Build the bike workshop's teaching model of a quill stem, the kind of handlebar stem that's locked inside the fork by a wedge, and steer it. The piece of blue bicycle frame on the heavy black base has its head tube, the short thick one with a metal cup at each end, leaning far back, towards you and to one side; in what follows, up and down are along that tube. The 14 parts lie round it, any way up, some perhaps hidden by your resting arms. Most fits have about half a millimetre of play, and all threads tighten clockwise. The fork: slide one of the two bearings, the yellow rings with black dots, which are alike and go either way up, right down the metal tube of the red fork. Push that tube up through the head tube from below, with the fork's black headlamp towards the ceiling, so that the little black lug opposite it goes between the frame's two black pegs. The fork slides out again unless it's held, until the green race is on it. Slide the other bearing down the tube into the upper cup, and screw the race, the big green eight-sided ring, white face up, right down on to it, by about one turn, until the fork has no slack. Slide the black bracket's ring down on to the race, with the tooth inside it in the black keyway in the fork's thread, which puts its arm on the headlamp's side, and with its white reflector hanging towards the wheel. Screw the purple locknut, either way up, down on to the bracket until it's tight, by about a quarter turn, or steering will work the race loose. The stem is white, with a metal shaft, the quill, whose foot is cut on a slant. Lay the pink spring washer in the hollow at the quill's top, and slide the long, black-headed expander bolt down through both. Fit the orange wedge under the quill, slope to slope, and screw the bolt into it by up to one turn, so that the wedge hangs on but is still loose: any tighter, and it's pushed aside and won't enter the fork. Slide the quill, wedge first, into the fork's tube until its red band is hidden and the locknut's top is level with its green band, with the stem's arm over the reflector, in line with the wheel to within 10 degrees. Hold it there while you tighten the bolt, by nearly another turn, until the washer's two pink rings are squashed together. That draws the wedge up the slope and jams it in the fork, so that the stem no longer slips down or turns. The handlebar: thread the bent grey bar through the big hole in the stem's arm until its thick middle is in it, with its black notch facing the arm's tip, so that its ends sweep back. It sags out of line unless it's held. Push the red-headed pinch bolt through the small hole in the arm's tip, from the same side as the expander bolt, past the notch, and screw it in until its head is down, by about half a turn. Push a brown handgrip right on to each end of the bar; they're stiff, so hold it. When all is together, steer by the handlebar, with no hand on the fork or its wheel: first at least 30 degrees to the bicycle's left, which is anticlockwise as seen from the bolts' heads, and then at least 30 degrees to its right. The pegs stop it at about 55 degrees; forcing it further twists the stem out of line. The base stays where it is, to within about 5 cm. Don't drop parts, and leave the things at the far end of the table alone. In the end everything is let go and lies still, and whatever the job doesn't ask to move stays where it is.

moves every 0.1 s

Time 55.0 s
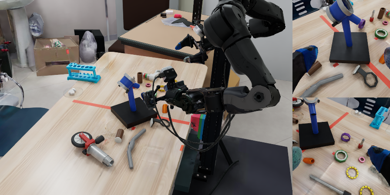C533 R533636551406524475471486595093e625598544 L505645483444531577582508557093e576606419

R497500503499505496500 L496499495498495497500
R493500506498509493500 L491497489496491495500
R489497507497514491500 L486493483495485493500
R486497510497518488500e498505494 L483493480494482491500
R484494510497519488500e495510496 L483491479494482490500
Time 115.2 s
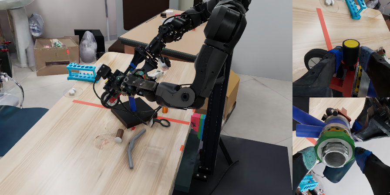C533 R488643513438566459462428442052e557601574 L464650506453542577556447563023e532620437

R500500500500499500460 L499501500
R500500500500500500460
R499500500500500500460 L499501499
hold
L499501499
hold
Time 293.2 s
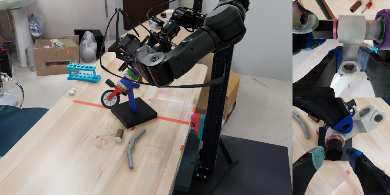C533 R499626525434562457441493581032e580615567 L489628525508562578433562459020e509596435

R501501500535466521500
R501502500535466520500
R500501500535466521500
R501501500535466521500e494476520
R501502500535466521500e492470523
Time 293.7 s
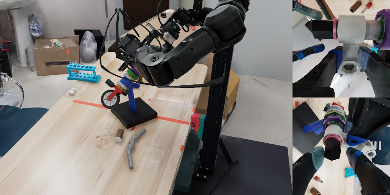C533 R500627522435563456430429501032e578605576 L489628525508562578433562459020e509596435

R502502501535466520500
R502502501535466520500
R501501501536466521500
R500501500521480512468
R500500500505494502468
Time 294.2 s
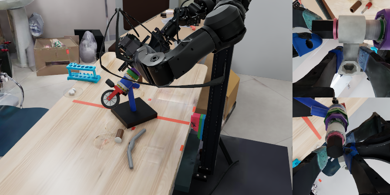C533 R502629523437565457468429438021e575596582 L489628525508561578433562459020e509596435

R500500500500499500480
R501500500500500500480
R501501500500500500480
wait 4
R500500500487513491490
R500500500474526483490
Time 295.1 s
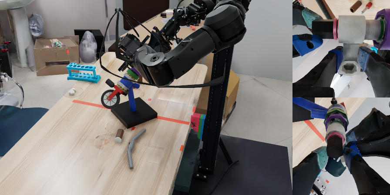C533 R502628523437565457455425452021e575597581 L489628525508561578433562459020e509596435

R501500499468531480490
R500500499468531481490e504512493
R500500499468530481490e502507496
R500499499469530481490
R500499499468531480490
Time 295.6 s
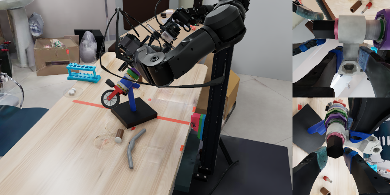C533 R500627523436564457423442528021e577603578 L489628525509561578433562459020e509596435

R500500500500500500490
R500500500500500500490
R500500501494507495490
R500500500495505497490
hold
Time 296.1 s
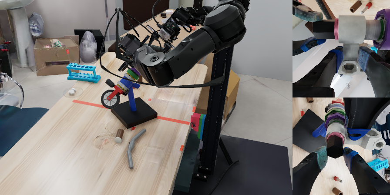C533 R500627523436564457423446535021e578604577 L489628525508561578433562459020e509596435

hold
R500500500499500500514
R500500500499500500512
R506494504500500500510
R511487507
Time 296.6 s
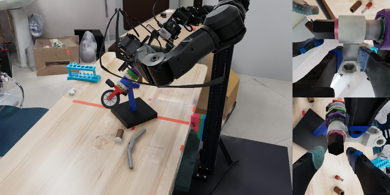C533 R502626525436564457423447536031e579603578 L489628525508561578433562459020e509596435

R514484508e511475514
R514484508e512473514
R508490505
R502496501
hold
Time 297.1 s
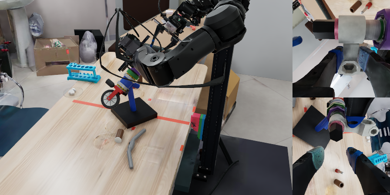C533 R506622528436564457423447536031e583595582 L489628525508561578433562459020e509596435

R500498499
R500498499
R500498499
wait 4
L500500500500500500516
L500500500500500500516
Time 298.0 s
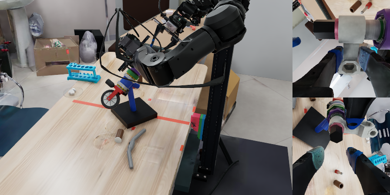C533 R506622527436564457423447535031e583595582 L489628525508562578433561459021e509596435

L498491488500500500513
L497483476
L496487481
L499496494
L502501500
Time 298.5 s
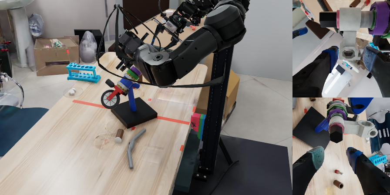C533 R506622527436564457423447535031e583595582 L488623519508561579432561459034e510593430

hold
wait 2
R497508505498506498494
R494514511496512496494
R492524517494519494500
R491530521492523493500
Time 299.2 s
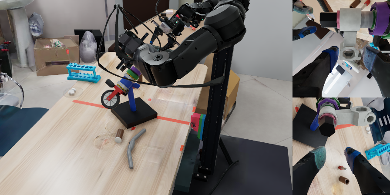C533 R502626532430563466430452554026e584598581 L488623519508561579432561459034e510593430

R492534522491524492500
R492534523492525491500
R492534522492524491500
R491533521491524492500
R492533522491525492500
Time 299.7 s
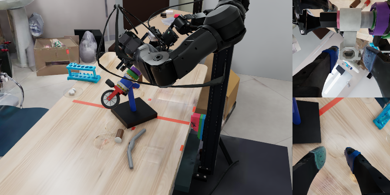C533 R496641545428568487456470585026e582606576 L488623519508561579432561459034e510593430

R492533522491525492500
R491532522491524492500
R491532523491524492500
R490531523492525493500e487520479
R490531523492525493500e484519478
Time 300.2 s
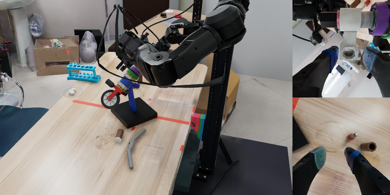C533 R491657557436576506494487599026e577614568 L488623519508561579432561459034e510593430

R491531522491525493500
R491531524491525492500
R491527520492522493500
R493524517494519494500
R495518511495514496500
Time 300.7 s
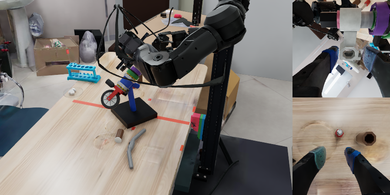C533 R487669567449584518529498596026e568619560 L488623519508561579432561459034e510593430

R497512508496510497500
R498506504498505499500
R499502501
R500501498
R500501498
R500501498
R500501498
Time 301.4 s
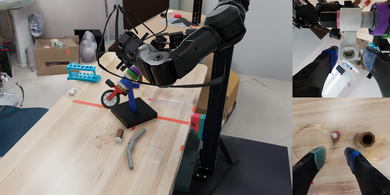C533 R487672570452585519537500593026e565619558 L488623519508561579432561459034e510593430

hold
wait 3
R496507501500498499500
R493513502
R492513503501498500500
R496509501
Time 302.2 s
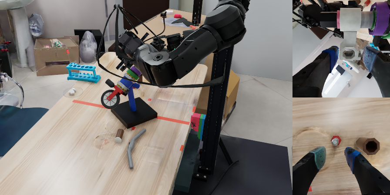C533 R484676570452585519536500593026e562619557 L488623519508561579432561459034e510593430

R497507501
R496507501
R496507501
R497506501
R497505501
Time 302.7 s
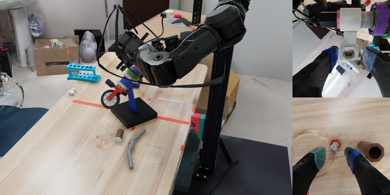C533 R483680571452586519536500593026e560619555 L488623519508561579432561459034e510593430

R497505501
R497505501
R498503500500499499474
R499501499500499499474
R499500500501499500488
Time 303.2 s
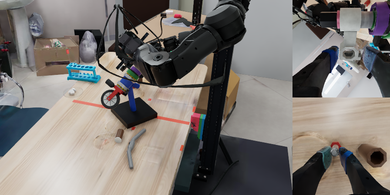C533 R482681572452586519536500593009e558618555 L488623519508561579432561459034e510593430

R499500500501499500492
R500500499500499500492
R500500499500499500492
hold
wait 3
R499484498499499501492 L497497500502497495500
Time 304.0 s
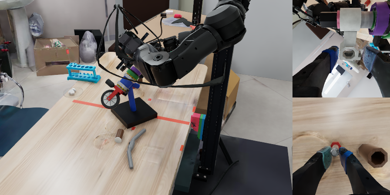C533 R482681571452586518534500594009e558618555 L488623519509561579433562459034e510593430

R499468496498499503492 L495494500504494490500
R495454490492498510492 L489491499507490483500
R492448482487496516492 L486490499509488478500
R493449478484495519492 L483489498510486477500
R493451475483494520492 L484488499510486477500
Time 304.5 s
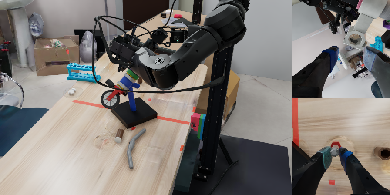C533 R480659562434575498525525593009e568619560 L483617519512544589466586462034e511595430

R494452476483494520492 L484489498510486476500
R493451476483495520492 L484489498510486476500
R493451477483495520492 L484489498510486476500
R494451476483495520492 L483489499510486477500
R494452476482495519492 L483489499510486476500
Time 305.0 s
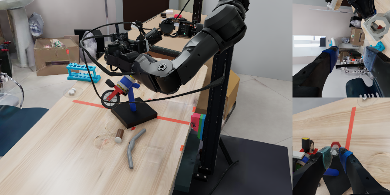C533 R477635550415544470501558582009e574621558 L475611518504522598514597478034e513598430

R494452475482494519492e499508483 L484489498510486476500
R494452477482495520492e496509480 L487491498508488480500
R494451476481495520492 L490494499507491484500
R495458479484495517492 L496497500504495491500
R495463483487496515492 L498500500501498497500
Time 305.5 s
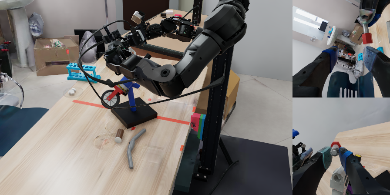C533 R474613537412504453471575560009e572624550 L470607518492510599542591494034e515602430

R496473489490498511492e490505480
R497481493493499507492e491504481
R498490498496500503492
R499496501
R499499503
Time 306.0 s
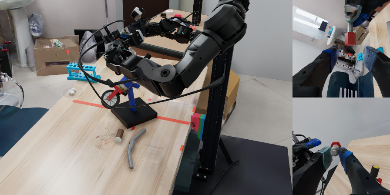C533 R473607534413491452463577552009e570625545 L470607518492510599542591494034e515602430

R499500502
R500499502
R500499502
hold
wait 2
L498502507
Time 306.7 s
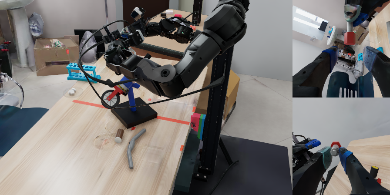C533 R473607535413491452464577553009e570625545 L469608518492510599542590494034e515602431

L497504513
L497503515
L497502509
L498501507
L498501508
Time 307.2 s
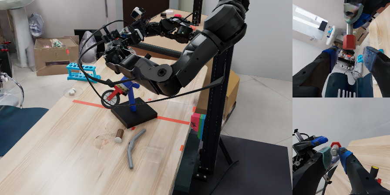C533 R473606535413491452464577553009e570625545 L468609523492509599544590495034e514603435

L499500509
L499500508
L499501507
L499501507
L499501506
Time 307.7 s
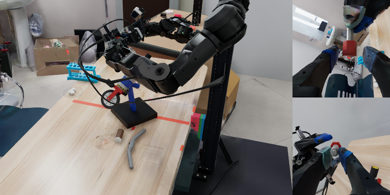C533 R473606535413491452464577553009e570625545 L468609527492509599544590495034e513604438

L499500503500501502465
L499500501499501502465
L500500500499500502479
L500500501499500502482
L500500500500500501482
L500500500500500501482
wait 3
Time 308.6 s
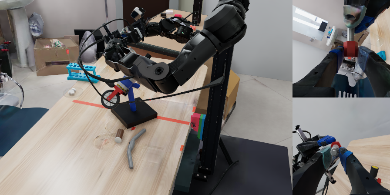C533 R473607535413491452464577552009e570625545 L468609527492509599543590495019e512604438

hold
R500500500500500500516
R500500500500500500516
R506501503500500500512
R511501506
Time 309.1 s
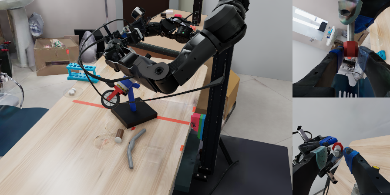C533 R474606535413491452463577552023e570626545 L468610527493510599542591494019e512604438

R513502508
R508502505e503502492
R506501504e501502490
R506500504
R507501505
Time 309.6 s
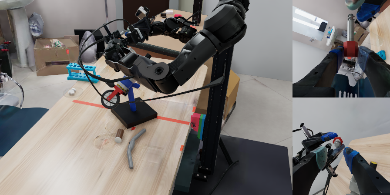C533 R478606538413491452463577552023e573626543 L468610527493510599542591494019e512604438

R507502505
R507502505
R507502504e503501494
R504502503e501501494
R501501502
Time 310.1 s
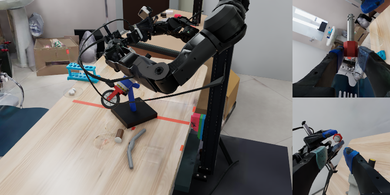C533 R481607539413490452463577552023e574627542 L468610527493510599542591494019e512604438

R501501501
hold
L498499485
L496497470
L514492470500500499490
L536488480501501498490
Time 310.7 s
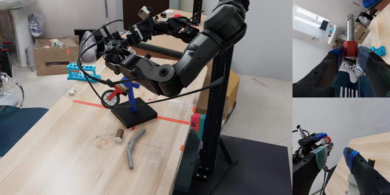C533 R481607539413491452463577552023e574627542 L471607518492509599542591495019e516602430

L557489490502504494490
L563493492501504490490
L564504490501504482490
L560512486501503476490
L547522483500498474490
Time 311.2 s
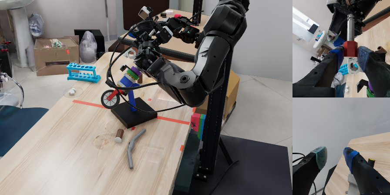C533 R481607539413491452463577552023e575627542 L499607513498507600566575496019e529599416

L538526482499496473490
L531538482496493474490
L527548482494491475490e522495489
L526557485491491479490e520505495
L524560489490491483490
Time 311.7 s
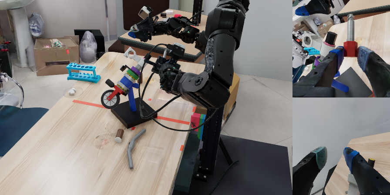C533 R481607539413491452463577552023e575627542 L513628505489517598590544503019e539597410

L522562496489493488490
L523563501488494491490
L519562508487494494490
L518563512486494494490
L513560520485494493490
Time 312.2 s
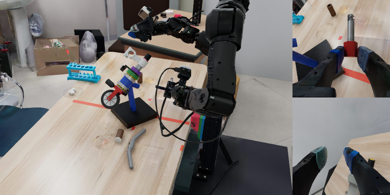C533 R481607539413491452463577552023e575627542 L522659508482541589594533504019e545610419

L511559525484494491490
L508550536484495489490
L506545543483497487490
L507530552483502486490
L508520555483506485490e492520567
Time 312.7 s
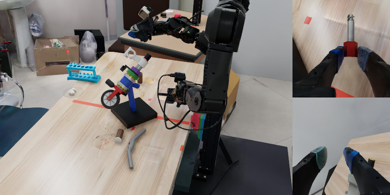C533 R481607539413491452463577552023e575627542 L527681524489568572599515502019e546625440

L507511546488507489490e491511557
L504510534492505492490
L501515513495503496490
L501515504
L502513499
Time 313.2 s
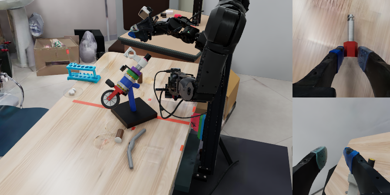C533 R481607539413491452463577552023e575627542 L528686538503577564600502493019e542628458

L502510500
L501504502
hold
hold
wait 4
L501502500
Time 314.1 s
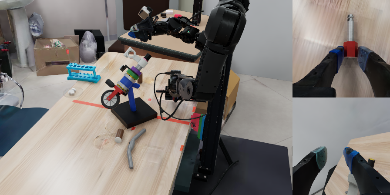C533 R481607539413491452463577552023e575627542 L529689539503577564600501493019e542627459

L500503500
L500505500
L499505500
L500503500
hold
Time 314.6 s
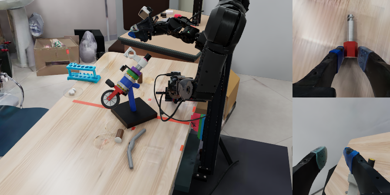C533 R481607539413491452463577552023e575627542 L529690539504577564600501493019e542627460

hold
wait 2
L500500500500500500516
L500500500500500500516
L498486493500499500513
L496473487500497500500
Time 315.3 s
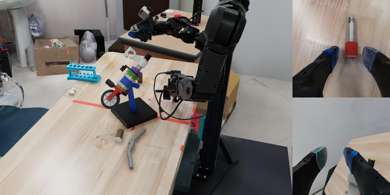C533 R481607539413491452463577552023e575627542 L528688538503577563600503492033e542627459

L487468475501489500537
L479470466501481500537
L472478460501476501523
L471484460502474501505
L471491458501473500500
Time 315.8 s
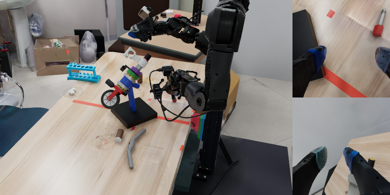C533 R481607539413491452463577552023e575627542 L518675523481575563597505524069e548626443

L470494458501473500500
L470497459501473500500
L470499458501473500500
L470502458501473500500
L470503458501474500500
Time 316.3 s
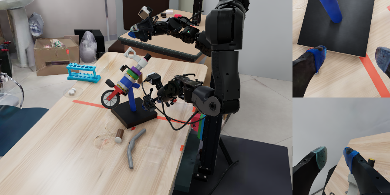C533 R481607539413491452463577552023e575627542 L502673502451573548572504569069e556624436

L470506458501474500500
L470509456500473501500
L471514456500472500500
L472516459501473500500
L474516463501476500500
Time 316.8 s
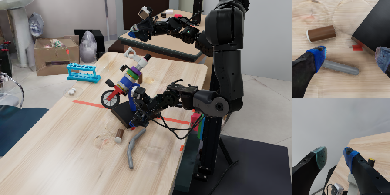C533 R481607539413491452463577552023e575627542 L488678482433571522534503594069e559625438

L478515467501479500500
L483510477501485500500
L488507483501489500500
L494504491501494500500
L498502495
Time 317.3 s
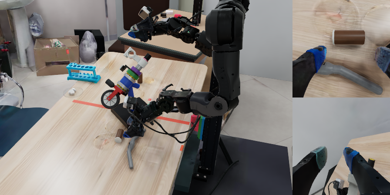C533 R481607539413491452463577552023e575627542 L482682474430570510516502599069e558626442

L500501498
L499500498
L499500498
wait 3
L495506500
L490511500
